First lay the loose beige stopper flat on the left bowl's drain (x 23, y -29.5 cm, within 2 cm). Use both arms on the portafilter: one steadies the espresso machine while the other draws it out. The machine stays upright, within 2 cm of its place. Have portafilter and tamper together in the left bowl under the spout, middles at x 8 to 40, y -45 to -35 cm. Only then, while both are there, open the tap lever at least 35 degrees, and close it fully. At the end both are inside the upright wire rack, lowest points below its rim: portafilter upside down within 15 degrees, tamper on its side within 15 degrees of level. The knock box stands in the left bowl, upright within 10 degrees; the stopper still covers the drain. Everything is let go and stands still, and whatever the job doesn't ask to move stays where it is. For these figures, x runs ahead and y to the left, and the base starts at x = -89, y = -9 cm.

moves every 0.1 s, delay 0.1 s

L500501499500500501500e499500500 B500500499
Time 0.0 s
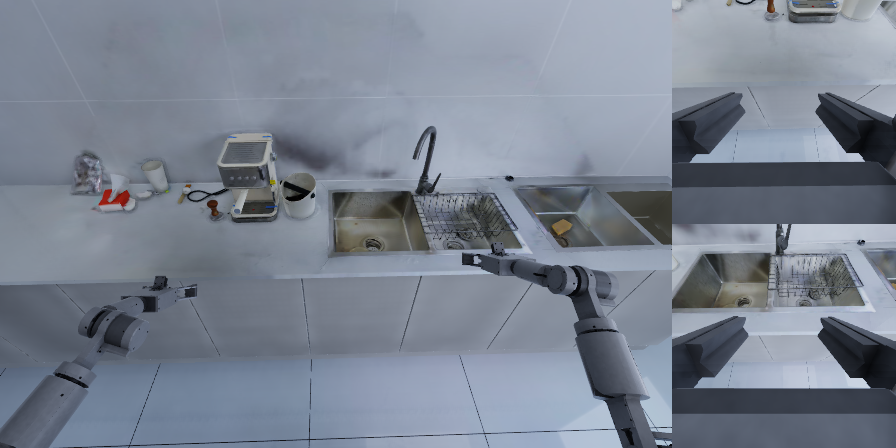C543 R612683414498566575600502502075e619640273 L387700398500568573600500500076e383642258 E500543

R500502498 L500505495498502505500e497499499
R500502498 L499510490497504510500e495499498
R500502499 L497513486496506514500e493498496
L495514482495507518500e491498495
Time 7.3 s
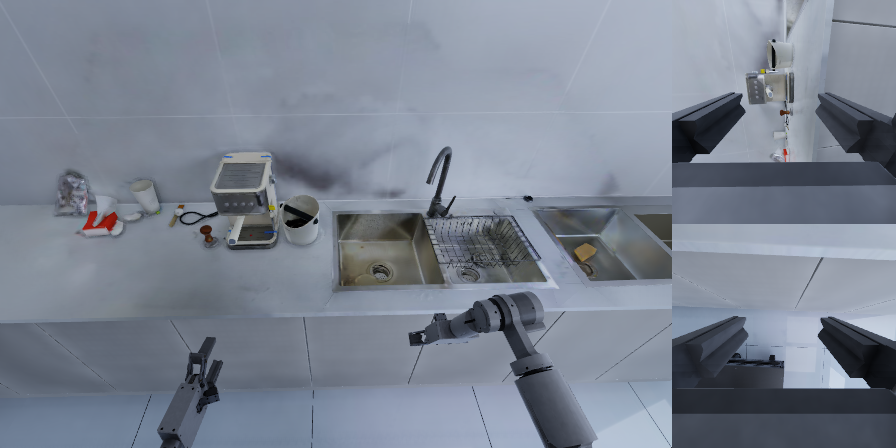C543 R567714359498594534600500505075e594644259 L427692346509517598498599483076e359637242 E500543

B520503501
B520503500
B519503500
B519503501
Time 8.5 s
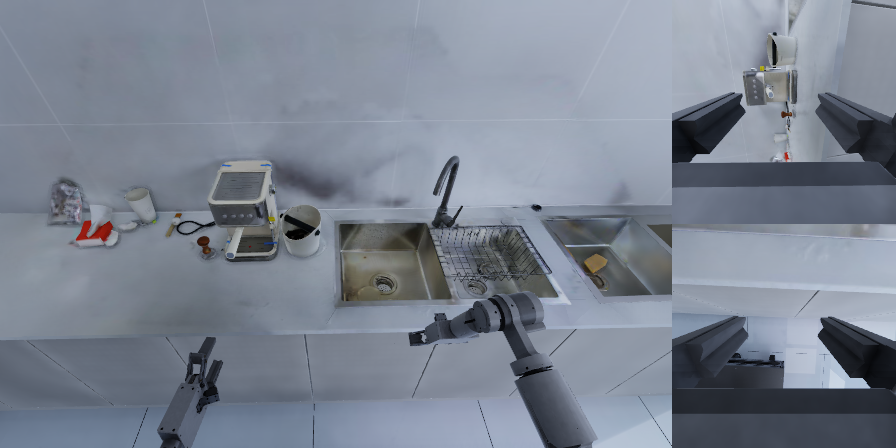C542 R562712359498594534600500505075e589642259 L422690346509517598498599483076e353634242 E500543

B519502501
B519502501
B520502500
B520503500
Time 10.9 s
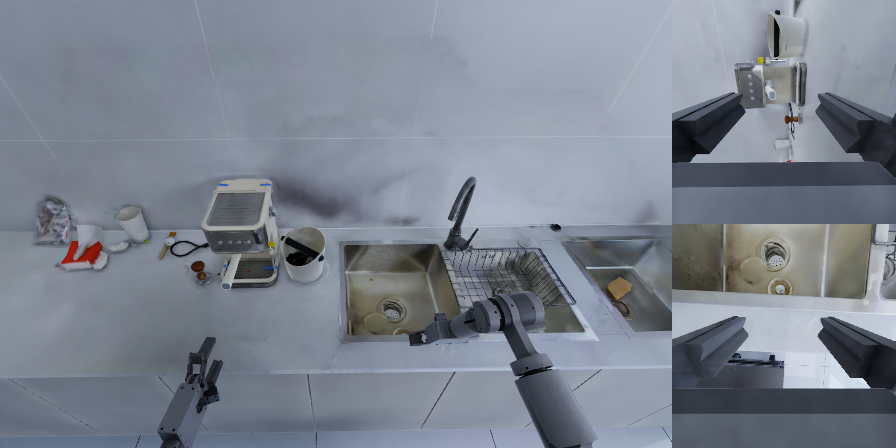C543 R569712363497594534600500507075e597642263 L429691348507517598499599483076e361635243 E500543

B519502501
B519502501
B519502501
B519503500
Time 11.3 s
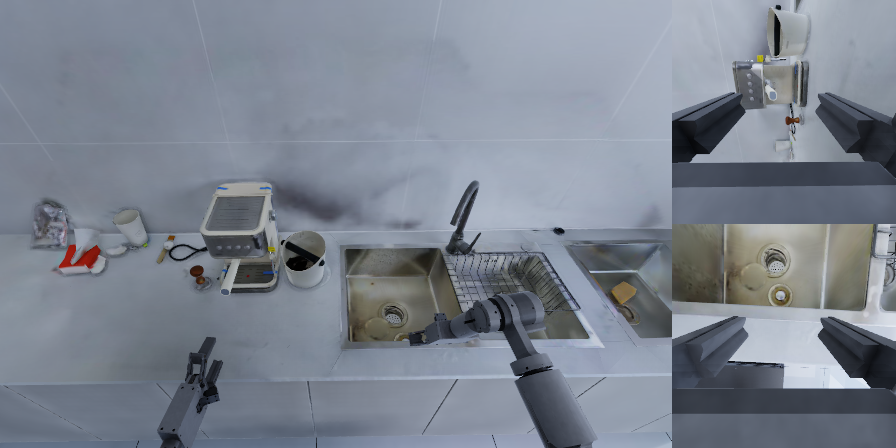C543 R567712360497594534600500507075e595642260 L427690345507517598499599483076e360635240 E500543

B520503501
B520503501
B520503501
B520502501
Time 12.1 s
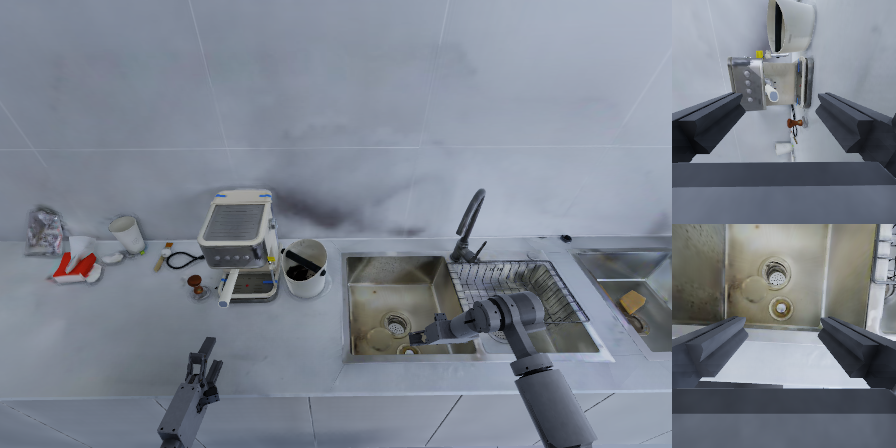C543 R567716357498594534600500506075e594646257 L427694343508517598498599483076e358638239 E500543

B519503500
B520503501
B520503501
B520503501
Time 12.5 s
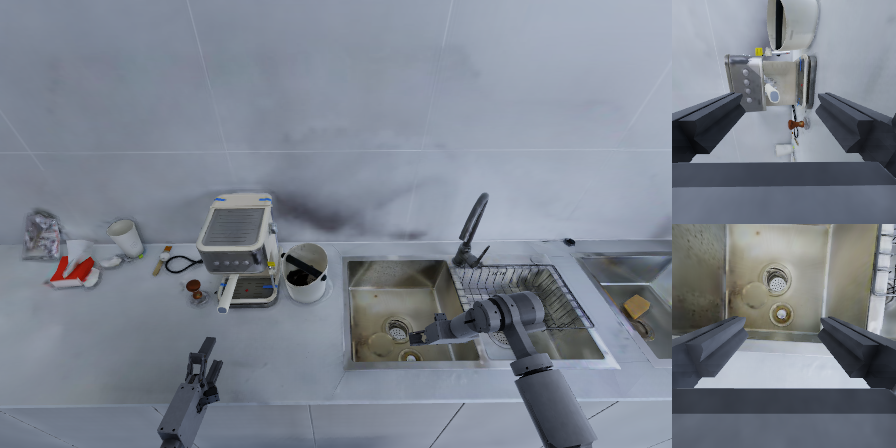C543 R565714360498594534600500506075e593644260 L425692346508517598499599483076e357636241 E500543

B520502501
B519502501
B519502500
B519503500
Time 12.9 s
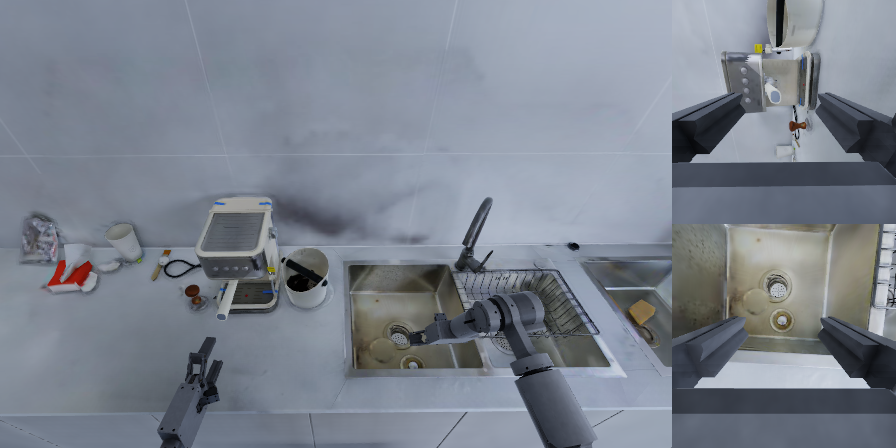C543 R565714360498594534600500506075e593644260 L425692346508517598499599483076e357636241 E500543

B520503501
B520503501
B520503501
B520502501
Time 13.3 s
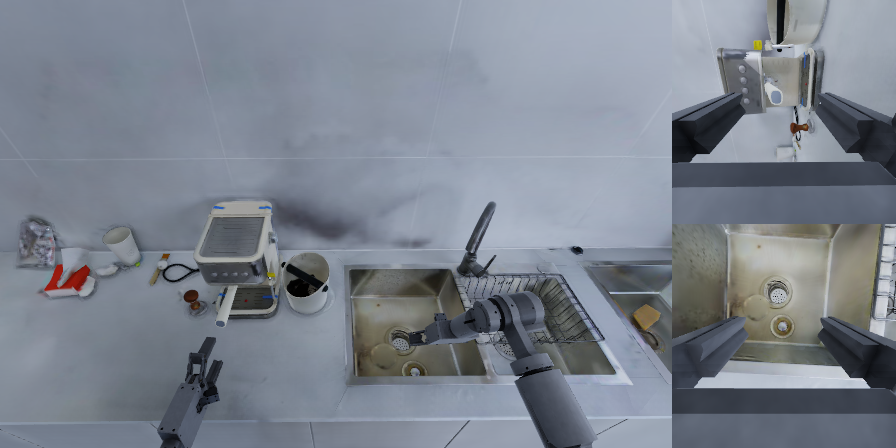C543 R568714360498594534600500506075e595644260 L428693346508517598499599483076e360637242 E500543

B519502500
B519502500
B519503501
B519503501
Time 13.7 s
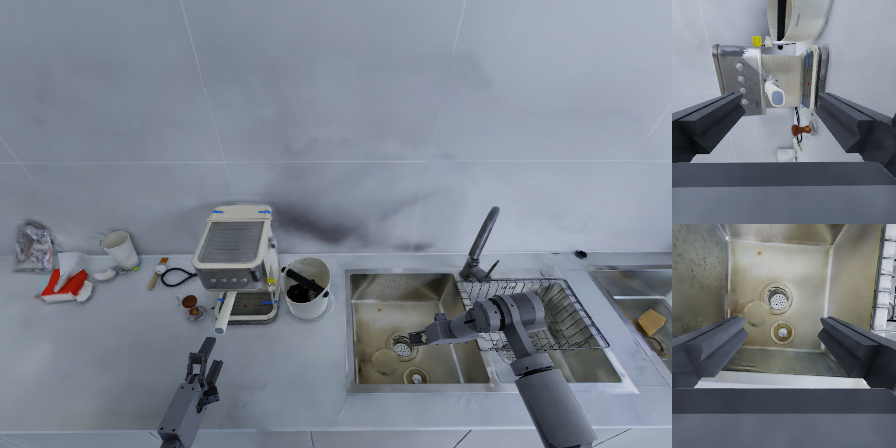C543 R567713359498594534600500506075e595643259 L427691344508517598499599483076e359635240 E500543

B520503501
B520503501
B520502501
B515502500
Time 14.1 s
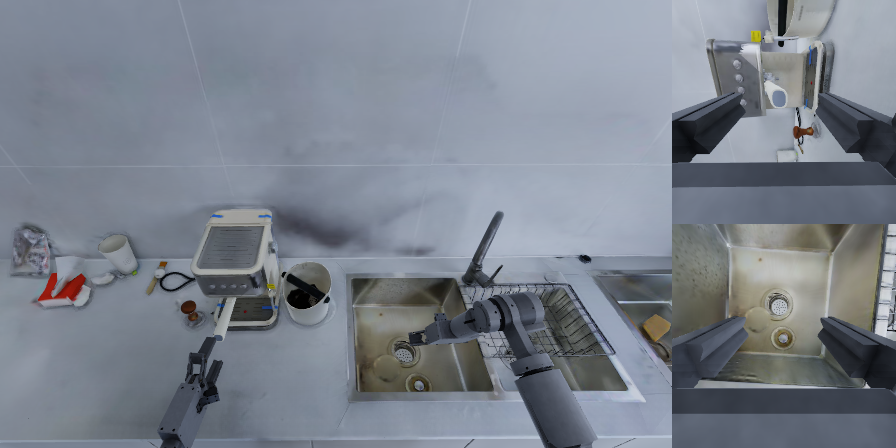C542 R566713362498594534600500506075e594642262 L426691347508517598499599483076e358635243 E500543

B510501500
B505501500
hold
hold
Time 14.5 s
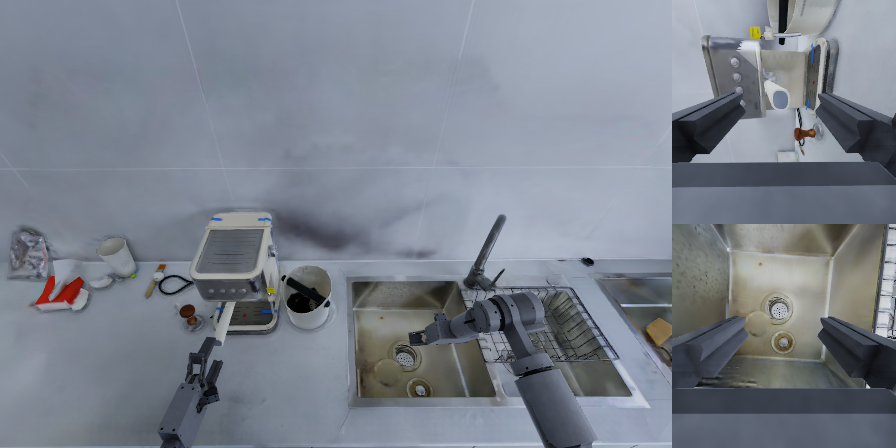C543 R567713359497594534600500507075e595643260 L427692344508517598499599483076e360636240 E500543

hold
R500503500e500500502
R499512501498500500500e500500506
R500523501495500500500e499499513
R500531502494501500500e499498518
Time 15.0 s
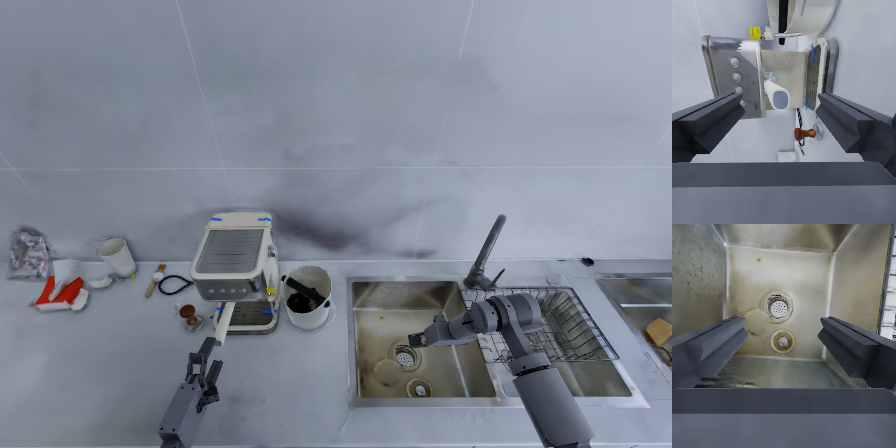C543 R567718359498595531600500507075e595643261 L427692344508517598499599483076e360636240 E500543

R500537500492501499500e498498521
R500542498491500499500e498496525
R500543496491501500500e498496526
R501543492490502500500e498495527
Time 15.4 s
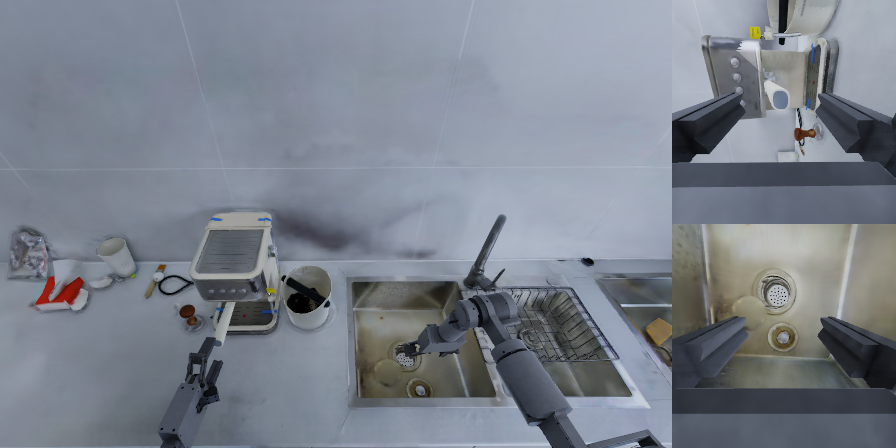C543 R567735358499598519600500506075e595642271 L427692344508517598499599483076e360636240 E500543

R501541488490502500500e498494527
R501537486490501500500e498493526
R501532485491501500500e498493525
R501525485492502500500e499493521
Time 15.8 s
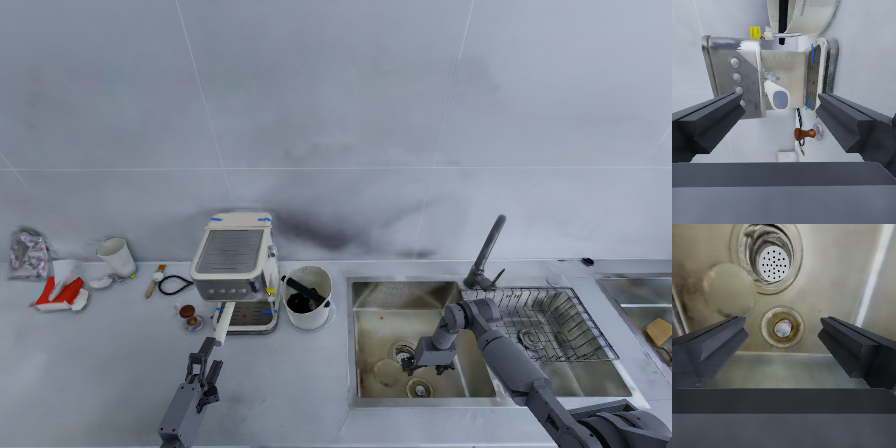C543 R568753352499600504600500503075e594639281 L427692344508517598499599483076e360636240 E500543

R501519485493502500500e499494517
R500513489495501500500e499495513
R499507494e499497507
R500502499e500499502
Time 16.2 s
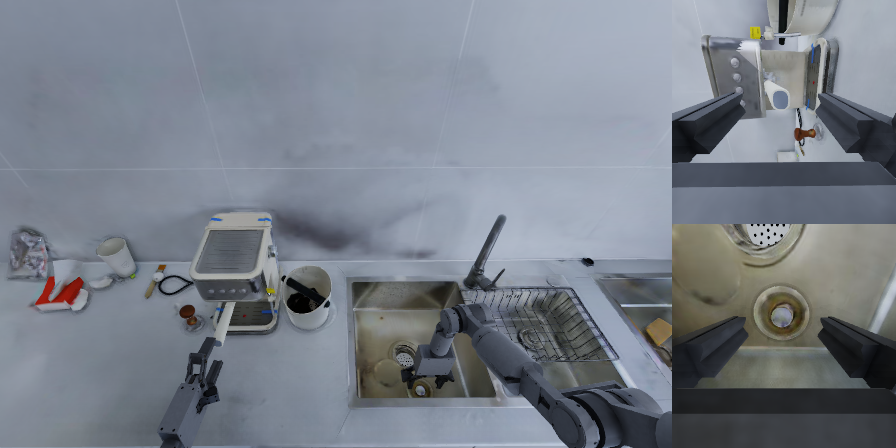C543 R568760346500600495600500501075e593637288 L427692344508517598499599483076e360636240 E500543

hold
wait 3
R499503499500500500471
R499505499500500500471
R499505499500500500479
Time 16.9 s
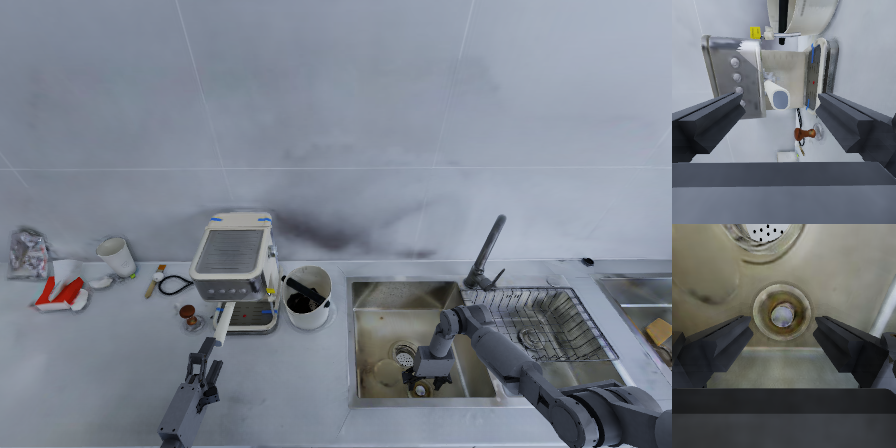C543 R568761346499600495600501501057e593637289 L427692344508517598499599483076e360636240 E500543

R499504500
R500503500
R500504501
R500504500
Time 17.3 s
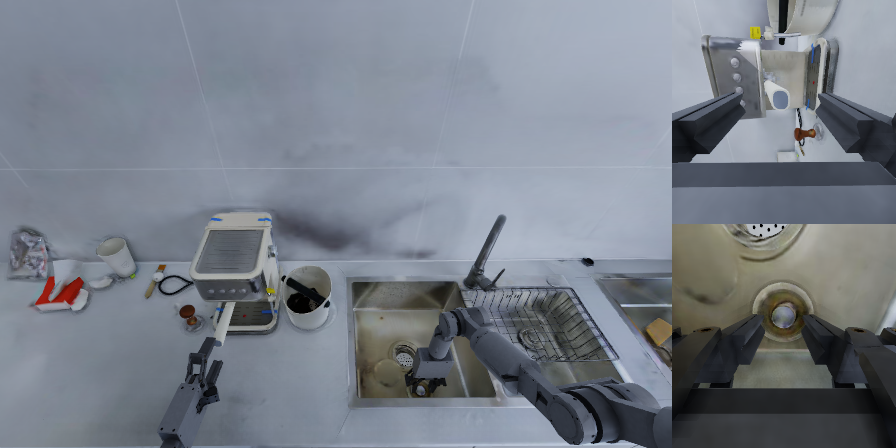C543 R567763346499600495600501501043e593636290 L427692344508517598499599483076e360636240 E500543

R500503500
R500503500
R500503501
R500503501
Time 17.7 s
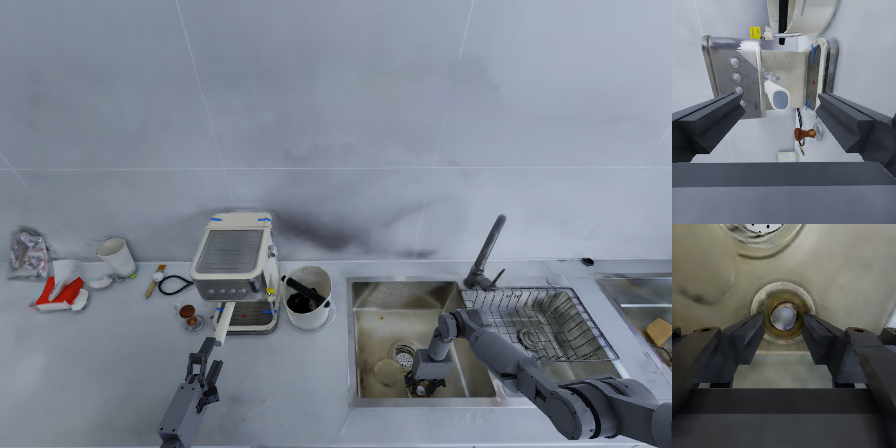C543 R567765345499600495600501501043e593636291 L427692344508517598499599483076e360636240 E500543

R500503500
R500503500
R500504500
R500503501
